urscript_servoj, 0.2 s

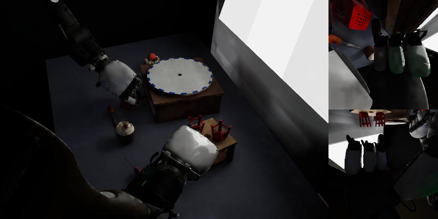R joints -59 -46 56 -2 59 -32, 391 -153 127, -12 83 -54, -90 -32 -29, 95, tips 25 135 70, 27 12 78, 19 75 5, 35 73 -7, 50 72 -24. L joints 54 -46 48 18 -26 90, 377 210 34, 0 0 -100, 52 -86 0, 57, tips 38 -119 67, 38 -37 71, 19 -76 8, 34 -74 -5, 46 -74 -24. Camera 222 -608 667, 25 73 -64, 95 -32 0
servoj([-1.0331, -0.8077, 0.9751, -0.0434, 1.0283, -0.5612]) # right
rq_move(0) # right
set_thumb([0.025, 0.135, 0.070]) # right
set_index([0.027, 0.012, 0.078]) # right
set_middle([0.019, 0.075, 0.005]) # right
set_ring([0.035, 0.073, -0.007]) # right
set_little([0.050, 0.072, -0.024]) # right
servoj([0.9392, -0.8082, 0.8319, 0.3077, -0.4577, 1.5714]) # left
rq_move(103) # left
set_thumb([0.038, -0.119, 0.067]) # left
set_index([0.038, -0.037, 0.071]) # left
set_middle([0.019, -0.076, 0.008]) # left
set_ring([0.034, -0.074, -0.005]) # left
set_little([0.046, -0.074, -0.024]) # left

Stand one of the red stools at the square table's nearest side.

servoj([0.9581, -0.8244, 0.8440, 0.2984, -0.4756, 1.5854]) # left
rq_move(112) # left
